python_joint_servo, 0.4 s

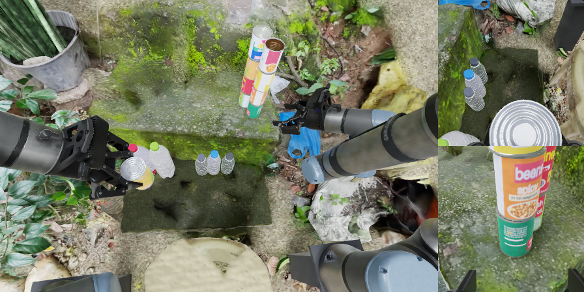R joints -80 -120 -140 39 120 -24, 510 -293 295, 55 61 -57, 74 -67 0, 88. L joints -80 -58 -133 -85 56 101, 281 144 443, 1 -57 -82, -100 0 -1, 55. Camera 106 1 913, 43 -9 -90, -11 -99 5
right.servo_j([-1.395, -2.098, -2.451, 0.680, 2.097, -0.428])
right.gripper.move(0.088)
left.servo_j([-1.397, -1.019, -2.327, -1.478, 0.971, 1.770])
left.gripper.move(0.055)

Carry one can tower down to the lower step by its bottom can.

right.servo_j([-1.280, -2.194, -2.331, 0.695, 2.009, -0.343])
right.gripper.move(0.071)
left.servo_j([-1.398, -1.021, -2.327, -1.478, 0.971, 1.769])
left.gripper.move(0.040)
